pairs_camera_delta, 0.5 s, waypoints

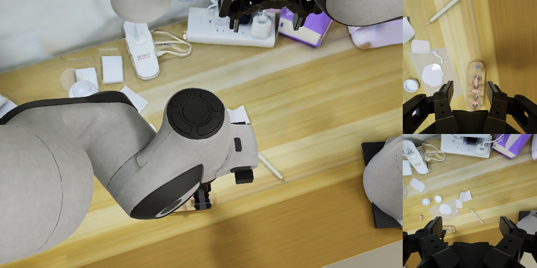R 97 -166 795, -2 36 93, 100 -4 4, 85. L -4 82 930, 1 33 94, 11 94 -33, 50. Camera 999, 0 -35 -94

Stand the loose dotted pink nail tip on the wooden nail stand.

R: position x=+0 y=+0 z=+0 | L: position x=-7 y=+10 z=-8 rotation rx=-1.3 ry=-0.1 rz=+1.2 grip=-1
